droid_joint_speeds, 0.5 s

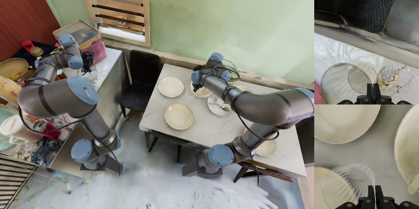R joints -74 -99 -108 -65 103 -8, 506 -320 154, -8 19 -98, 38 -90 -20, 5. L joints -64 -98 -100 -59 86 112, 590 507 239, 21 1 -98, -98 -5 -21, 4. Camera -174 -13 1019, 52 -1 -85, 3 -100 3

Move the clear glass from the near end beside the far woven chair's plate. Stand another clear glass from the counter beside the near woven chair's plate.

[-0.51, 0.21, -0.18, -0.05, -0.01, -0.14, 1.00, -0.42, 0.19, -0.24, 0.05, 0.01, -0.04, 0.99]
